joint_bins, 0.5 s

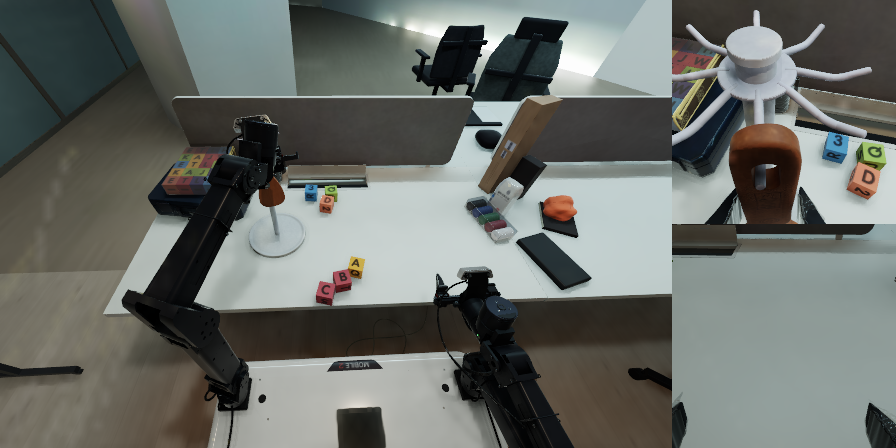R joints 6 7 8 -14 4 0, 238 -287 135, 97 4 -24, 4 -100 0, 85. L joints -21 92 112 -46 -28 -16, 454 229 384, 88 17 -44, 20 -98 3, 25. Camera -123 72 783, 66 -4 -75, -4 -100 2

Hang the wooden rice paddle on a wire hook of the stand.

128 128 128 128 128 128 248 131 128 121 136 130 129 0
